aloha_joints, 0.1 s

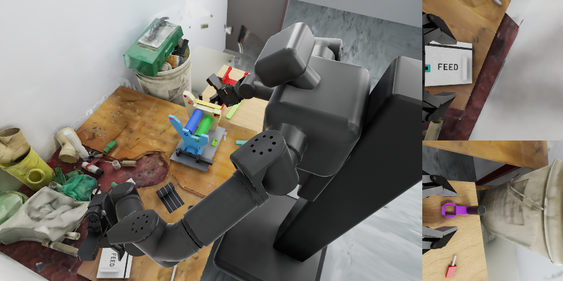R joints 8 -20 0 -102 -34 43 -20, 444 -333 -5, 69 -13 -71, -18 -98 0, 56. L joints -66 58 -98 -84 162 -65 74, 397 531 84, -17 48 -86, 89 44 7, 85. Camera -1 540 1028, 25 -52 -82, -90 -44 0
[-1.155, 1.009, -1.712, -1.469, 2.826, -1.134, 1.284, 0.79, 0.141, -0.347, -0.003, -1.782, -0.585, 0.744, -0.347, 0.52]

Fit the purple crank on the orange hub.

[-1.155, 1.009, -1.712, -1.469, 2.826, -1.134, 1.284, 0.79, 0.126, -0.345, 0.006, -1.756, -0.580, 0.731, -0.339, 0.51]
